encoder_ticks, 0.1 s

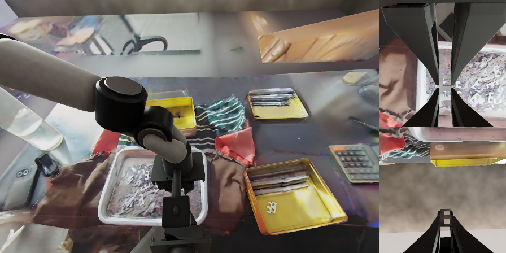R joints -68 36 -127 -118 -132 31 -49, 304 56 210, 65 65 -38, -71 71 1, 12. L joints -61 63 -79 -128 -9 7 -66, 325 77 213, -21 -21 -96, -70 71 0, 12. Torso joints 720. Base. Camera 280 -4 590, 42 41 -81, 67 -74 -3
1270,2461,598,703,548,2405,1488,12,1354,2767,1145,592,1942,2128,1299,12,720,0,0,2048

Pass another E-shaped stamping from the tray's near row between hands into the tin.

1268,2461,598,703,548,2407,1488,5,1354,2767,1145,592,1943,2128,1297,29,720,0,0,2048
